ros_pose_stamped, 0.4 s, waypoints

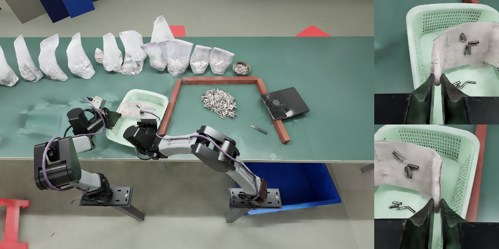R 313 139 89, 97 5 -25, 3 -100 -8, 8. L 346 292 98, 83 -51 -24, -48 -86 16, 8. Camera -189 -48 943, 50 2 -87, 2 -100 -2
right_pose: {position: {x: 0.3129, y: 0.1389, z: 0.0888}, orientation: {x: -0.790, y: 0.011, z: -0.612, w: 0.041}}
right_gripper: {position: 0.0084}
left_pose: {position: {x: 0.3462, y: 0.2919, z: 0.0980}, orientation: {x: 0.771, y: -0.152, z: 0.580, w: 0.215}}
left_gripper: {position: 0.0085}

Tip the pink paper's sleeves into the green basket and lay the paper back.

right_pose: {position: {x: 0.3096, y: 0.1357, z: 0.1034}, orientation: {x: -0.765, y: 0.030, z: -0.642, w: 0.040}}
right_gripper: {position: 0.0000}
left_pose: {position: {x: 0.3524, y: 0.2923, z: 0.1120}, orientation: {x: 0.744, y: -0.161, z: 0.610, w: 0.219}}
left_gripper: {position: 0.0000}
